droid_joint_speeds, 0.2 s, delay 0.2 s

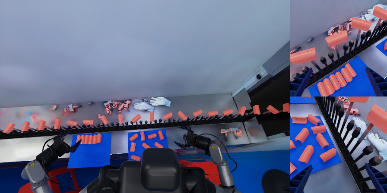R joints 17 -49 -21 -128 81 -68 18, 292 -205 185, 38 74 -56, 93 -30 24, 102. L joints 45 57 67 -95 -56 -79 -25, 238 523 298, 73 -38 -57, -46 -89 0, 102. Camera 58 26 1291, 45 2 -89, 2 -100 -1

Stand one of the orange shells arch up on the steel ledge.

[-0.89, 0.02, 0.95, 0.05, 0.50, -0.24, -0.51, 0.00, 0.00, 0.00, 0.00, 0.00, 0.00, 0.00, 0.00, 0.00]
